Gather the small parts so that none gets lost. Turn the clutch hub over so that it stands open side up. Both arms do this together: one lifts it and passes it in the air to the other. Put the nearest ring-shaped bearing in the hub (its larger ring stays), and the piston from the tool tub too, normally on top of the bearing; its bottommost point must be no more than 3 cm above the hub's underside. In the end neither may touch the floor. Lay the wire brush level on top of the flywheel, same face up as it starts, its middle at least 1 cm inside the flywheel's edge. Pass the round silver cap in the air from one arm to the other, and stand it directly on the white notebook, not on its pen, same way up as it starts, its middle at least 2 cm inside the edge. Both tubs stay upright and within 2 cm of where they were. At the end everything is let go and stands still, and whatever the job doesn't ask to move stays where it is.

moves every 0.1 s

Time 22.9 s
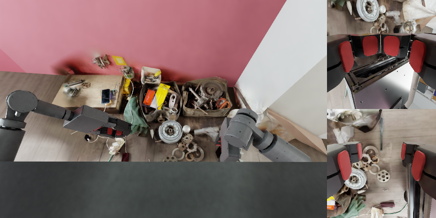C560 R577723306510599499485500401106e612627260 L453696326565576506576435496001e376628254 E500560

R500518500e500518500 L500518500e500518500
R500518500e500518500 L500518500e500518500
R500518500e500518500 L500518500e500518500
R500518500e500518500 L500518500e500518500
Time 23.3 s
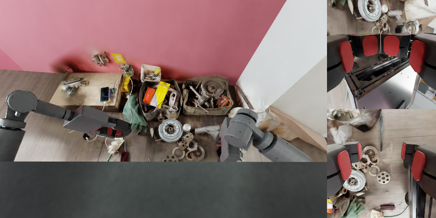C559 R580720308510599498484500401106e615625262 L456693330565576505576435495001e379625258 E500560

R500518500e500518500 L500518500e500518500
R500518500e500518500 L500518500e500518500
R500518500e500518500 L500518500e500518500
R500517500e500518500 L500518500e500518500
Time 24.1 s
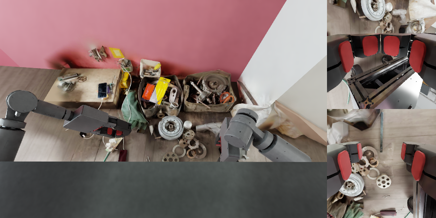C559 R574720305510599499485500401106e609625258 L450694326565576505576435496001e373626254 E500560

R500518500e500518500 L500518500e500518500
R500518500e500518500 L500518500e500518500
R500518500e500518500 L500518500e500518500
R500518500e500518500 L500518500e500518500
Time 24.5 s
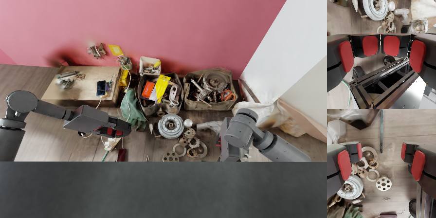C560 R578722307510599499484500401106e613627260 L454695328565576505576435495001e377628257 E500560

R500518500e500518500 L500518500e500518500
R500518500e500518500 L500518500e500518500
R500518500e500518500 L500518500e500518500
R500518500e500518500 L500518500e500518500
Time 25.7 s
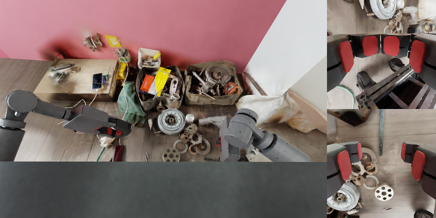C560 R575720305510599499485500401106e610625258 L451693325565576505576435496001e374626253 E500560

R500518500e500518500 L500518500e500518500
R500518500e500518500 L500518500e500518500
R500518500e500518500 L500518500e500518500
R500518500e500518500 L500518500e500518500
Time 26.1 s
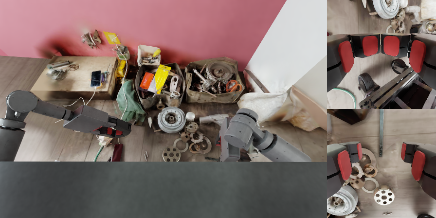C559 R570716307510599499483500401106e605621260 L447689330565576505576435495001e369622259 E500560

R500518500e500518500 L500518500e500518500
R500518500e500518500 L500518500e500518500
R500518500e500518500 L500518500e500518500
R500518500e500518500 L500518500e500518500
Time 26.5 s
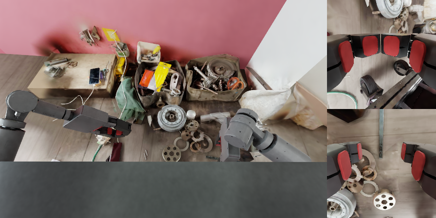C560 R577722303510599499485500401106e613627256 L453695324565576505576435496001e376627252 E500560

R500518500e500518500 L500518500e500518500
R500518500e500518500 L500518500e500518500
R500518500e500518500 L500518500e500518500
R500512500e500512500 L500512500e500512500
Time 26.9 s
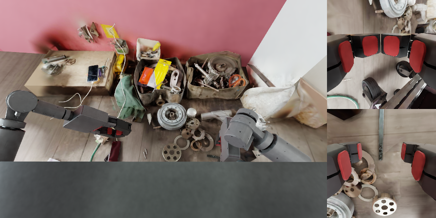C559 R583721306510599499484500401106e618626259 L459694328565576505576435495001e382627257 E500560

R500506500e500506500 L500506500e500505500
R500503500e500503500 L500503500e500503500
R500503500e500504501 L500503500e500504500
R500503500e500505501 L500503500e499505501
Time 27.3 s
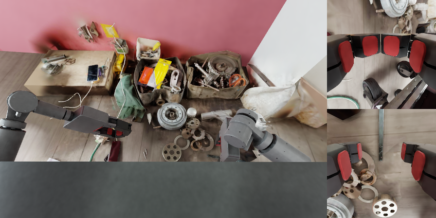C559 R579720308510599499485500401106e614624261 L455693328565576506576435496001e378625256 E500560

R500503500e500506501 L500503500e499506501
R499503500e500504501 L500503500e500504500
R500503500e500503500 L500503500e500503500
R500503500e500504500 L500503500e500504500
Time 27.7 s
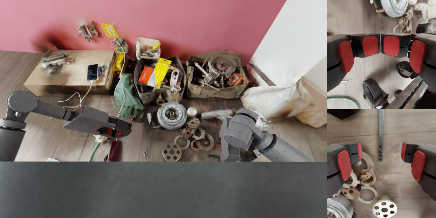C559 R579720308510599499485500401106e614624261 L455693328565576506576435496001e378625256 E500560

R500503500e500505501 L500503500e499505501
R500503500e500506501 L500503500e499506501
R500504500e500505500 L500504500e500505501
R500503500e500503501 L500503500e500503500
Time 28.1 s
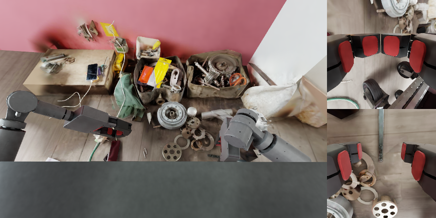C559 R579721306510599499483500401106e613626259 L455694329565576504576435494001e377627258 E500560

R500503500e501504501 L500503500e499504501
R500503500e500505501 L500503500e499505501
R500502500e500505501 Le499505501
Re500503500 Le500503501
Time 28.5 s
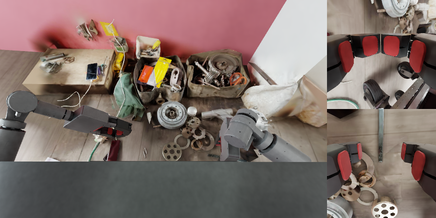C559 R579721306510599498483500401106e613626259 L455694329565576505576435495001e377627258 E500560

Re500501500 Le500501500
Re500500500 Le500500500
Re500500500 Le500500500
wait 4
R500509501
R501517502
R501517502500500500460
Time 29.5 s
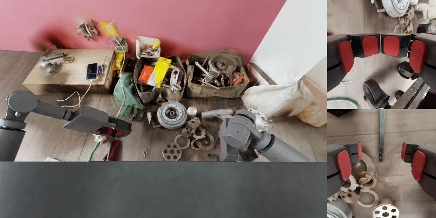C559 R579725307510599498483500402079e613626259 L455694329565576505576435495001e377627258 E500560

R501516500500500500460
R500513500
R500511500500500500486
R500510501500500500487
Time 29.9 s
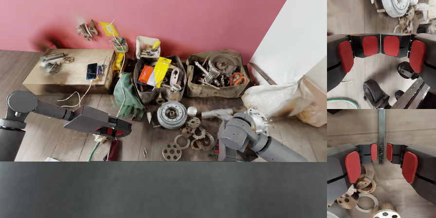C559 R579730307510599498482500402046e614626258 L455694329565576505576435495001e377627258 E500560

R500509500500500500509
R500507500500500500469
R501504500500500500478
R500503500500500500515
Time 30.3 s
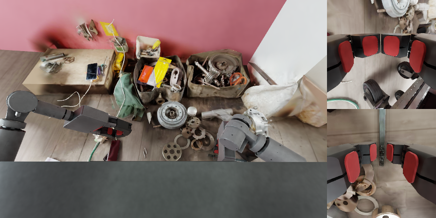C559 R579732307510599498482500402028e614626258 L455694329565576505576435495001e377627258 E500560

R500504500500500500491
R500504500500500500477
R500504500500500500479
R500504500
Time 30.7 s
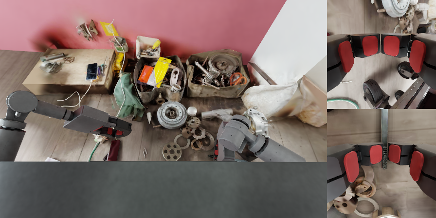C559 R579733307510599498482500402002e614626258 L455694329565576505576435495001e377627258 E500560

R500503500
R500502499
R500502500
hold
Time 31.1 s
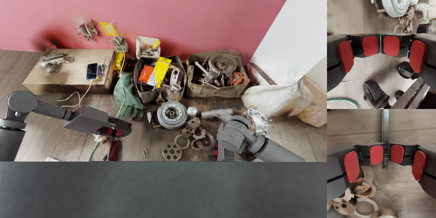C559 R579734307510599498482500402002e613626257 L455694329565576505576435495001e377627258 E500560

hold
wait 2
R497488499
R494476499
R486469501
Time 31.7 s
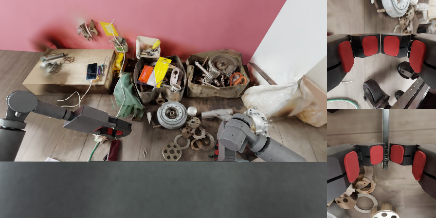C559 R579730307511599498483500401002e613626258 L455694329565576505576435495001e377627258 E500560

R477465504500498500498
R460467510500495500498
R448471515500493500498
R447477525500485500498
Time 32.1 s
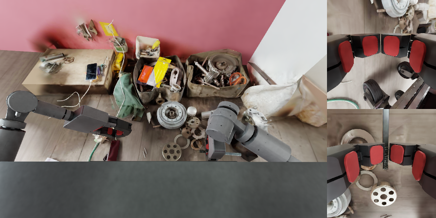C559 R560715312511599499492500400002e599622269 L455694329565576505576435495001e377627258 E500560

R451481534500477500498
R456486541500470501498
R465490545500466501498
R468493544500464501498e487466536
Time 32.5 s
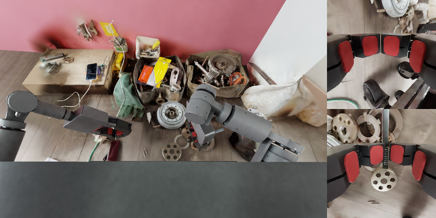C559 R546710327510599503531500405002e588612283 L455694329565576505576435495001e377627258 E500560

R472495544500463500498e488465532
R477497538500464500498
R478498533501464501498
R481502525500464501498
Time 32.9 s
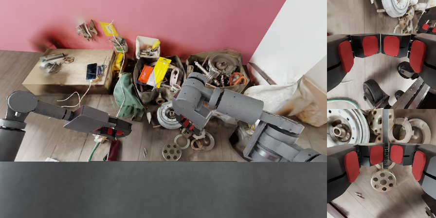C559 R536708344507599508576500435002e583600293 L455694329565576505576435495001e377627258 E500560

R483503520500464500498
R484504515500465500498
R485505513500464500498
R488507510500467501498e499492505
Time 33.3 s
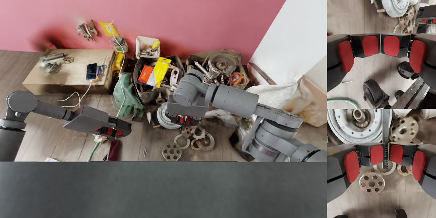C559 R529710351501599510600500490002e580595295 L455694329565576505576435495001e377627258 E500560

R488509510500469501498e498493504
R491514508500475500498
R493517506501481500498
R496521502500490500498
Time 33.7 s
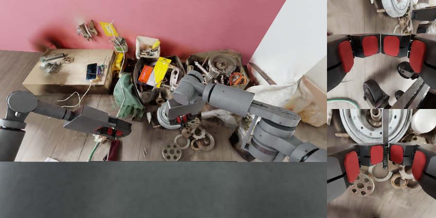C559 R526716355498599511597500524002e576593295 L455694329565576505576435495001e377627258 E500560

R498523500
R498518499
R499512500
R499506499e499500500
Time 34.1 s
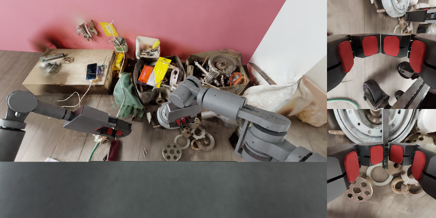C559 R526723354498599510597500525002e570593292 L455694329565576505576435495001e377627258 E500560

Re504500503
hold
hold
hold
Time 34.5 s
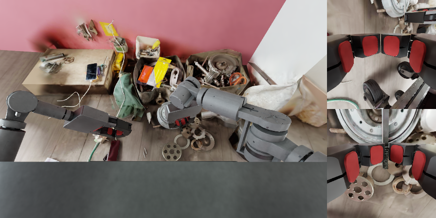C559 R525723353497600510597500526002e570593293 L455694329565576505576435495001e377627258 E500560

hold
R500499500500500500514
R500497500500500500513
R500494501500500500538
R500493500500500500520
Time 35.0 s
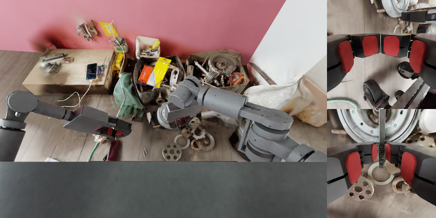C559 R525722354497599510597500526035e572592294 L455694329565576505576435495001e377627258 E500560

R500490500500500500540
R501487501500500500540
R502482496500500500533
R503478491500500500520
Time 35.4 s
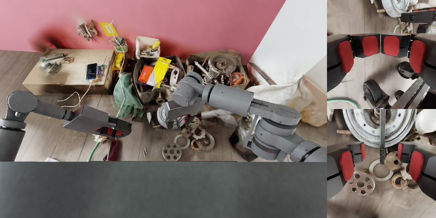C559 R525715352497599510597500526097e579592296 L455694329565576505576435495001e378627258 E500560

R502484474500500500513 L512505502499499500500
R498491458499499499506 L525510503497497500500
R496498446498498499500 L537514504495496500500
R495502444498498499500 L542517506494495500500
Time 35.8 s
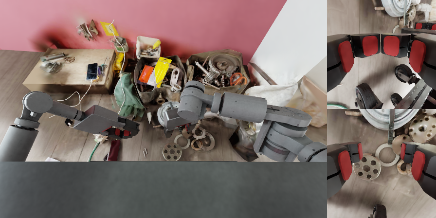C559 R523710338497600509596500527106e587596297 L464698330565576503576435500001e383628260 E500560

R494503443498498499500 L544518506493495500500
R492502442498498499500 L545518506493494499500
R493504444498498499500 L547517507494494499500
R493506447498498499500 L545518507494495500500
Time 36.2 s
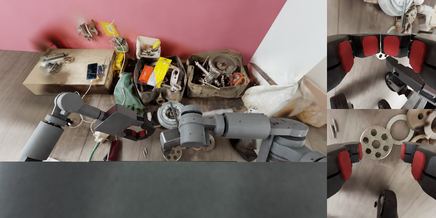C559 R519712313498600506596500530106e589603292 L483705331565576501575435513001e396628264 E500560

R496516464 L543519505494495500500
R497525479 L543517505495496499500
R498523492 L539518504497497499500e514494513
R499518498 L535518504498498500500e509494513
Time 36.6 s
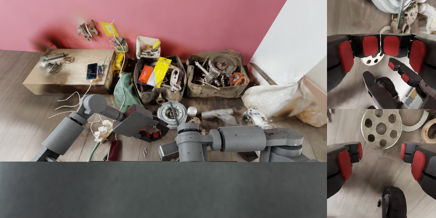C559 R518720302499600504595500530106e587608287 L503714333566575499573436523001e407626270 E500560

R500510500e500499502 L531519502
R500502500e501496505 L529518502
R501500499 L523514502
L518511502e499495512
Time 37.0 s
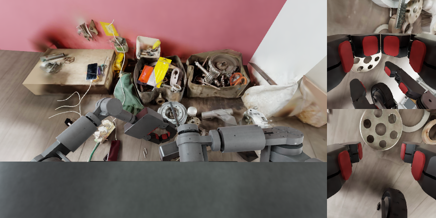C559 R518722302499600505595499531106e588607287 L515721333566575498573436524001e413623274 E500560

L509505501e493498508
L503500500
hold
hold
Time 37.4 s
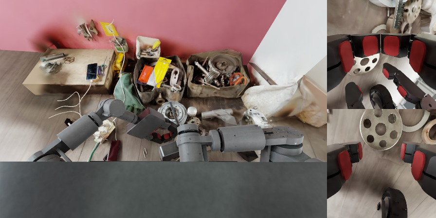C559 R518722302499600505595499531106e587607287 L517721334566575499573436524001e412622276 E500560

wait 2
R498508500499500500500 L500507501
R497516500498501500500 L500513501500501499500
R498517500 L500514500
R499515499 L500513501e495494512
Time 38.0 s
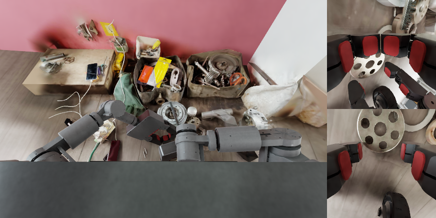C559 R518727302499600503596500529106e586608286 L516726333566575498573436523001e412621278 E500560

R499513499 L500512501e494494512
R500512500 L500510501
R500509501 L500506500
R499505502
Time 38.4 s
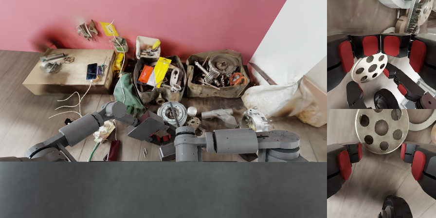C559 R518731302499600503596500529106e585609285 L515730334566575498573436523001e410619281 E500560

R498503505501501500500
R497501508502501501500 Le494497507
R497500510e501496505 Le492497508
R497500511503499501500e500495505
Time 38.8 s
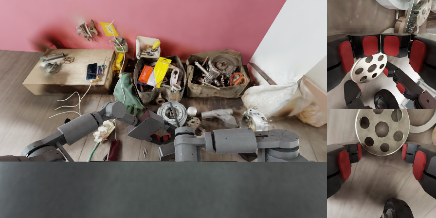C559 R517732304499600504596500528106e585608286 L516730334566575499573436523001e409619282 E500560

R496500510503499501500
R497500511503500501500
R497499512503500501500
R496499512503499501500
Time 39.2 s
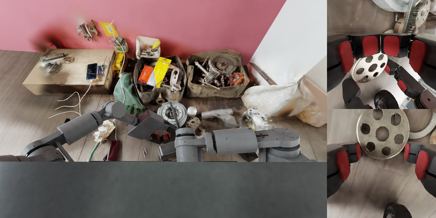C559 R516732307498600508596500528106e585608286 L515729336566575500573436522001e408619283 E500560

R496500511 Le495497506
R497500512502499500500 Le495497507
R496500512 L500501498
R496500510
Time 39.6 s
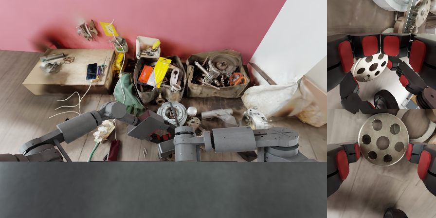C559 R516732312498599510596499528106e584607287 L516729335566575499573436522001e407618284 E500560

R496500509
R496500509
R497499505 L500501498
R499500503
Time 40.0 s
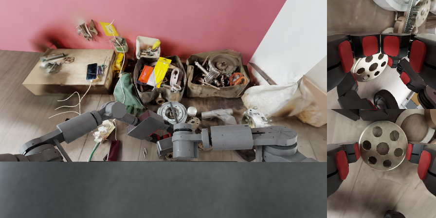C559 R515732314498599510596499528106e583606287 L516729335566575499573436523001e407618284 E500560

Le498498504
Le498498504
hold
hold
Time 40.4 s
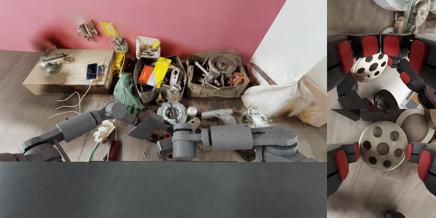C559 R515732314498599510596499528106e583606287 L516729335566575499573436522001e406617285 E500560

hold
R499500501501500501460 L493495501
R499500501501500500460 L486490502
R500500502500500500460 L478485502
R500501501500500500460 L471482502
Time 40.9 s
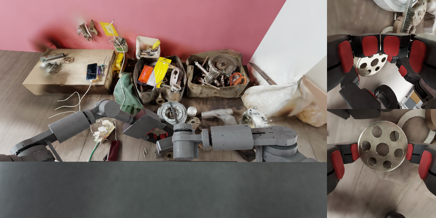C559 R514732315497599511596500529106e583606287 L510724335567575498573436523001e398619283 E500560

R500501500500500500460 L460480499501500498500
R500501499500500500460 L453478496501500496500
R500487499 L451476495501500496500
R500474499 L450476495501500497500
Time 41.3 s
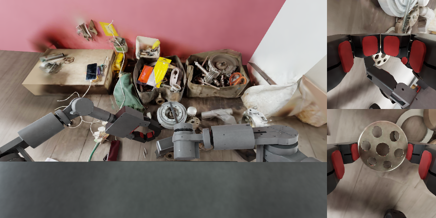C559 R514728314497599511596500529106e584605288 L490714334570571499569432523001e379619277 E500560

R501463499498502501490 L451476495501500497540
R500456499495505503490 L451476495501500497540
R498453501488512508490e522483520 L453474494502500495540
R497455501481518512490 L457473494503500493540e468494474
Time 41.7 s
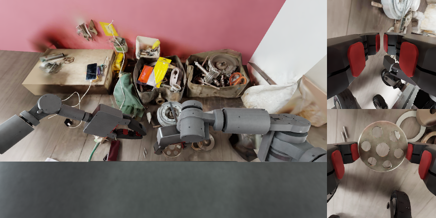C559 R512712313491600502598509520106e589600294 L472704332574567501566428521032e363616270 E500560

R496457503478522514490 L463470492504499489540e473496469
R495461503477523515490 L469466490505499486534
R494462502476523515490 L477464489505499483540
R494463503477523515490 L483464490506499481511
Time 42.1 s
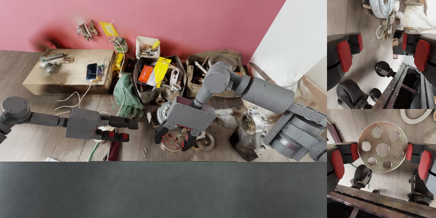C559 R510693315463589475592531476106e603597298 L458688329587548506547413515106e354615257 E500560

R494463502477523515490e522510494 L487463490507499479500
R496465503477523515490e521513490 L490463489507499479505
R494463503476523516490 L494464491507498480500
R495462502476523516490 L498464491507499480500
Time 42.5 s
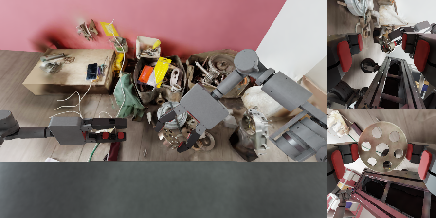C559 R508678317434567465569535436106e612601294 L453674324597520511519402507106e356617254 E500560

R495464502477523515490 L506469491506499483500
R494463502476524515490 L515471492505499486500
R495465502476523515490 L521482493503499491505
R495465501477522515490 L526489493502500495500
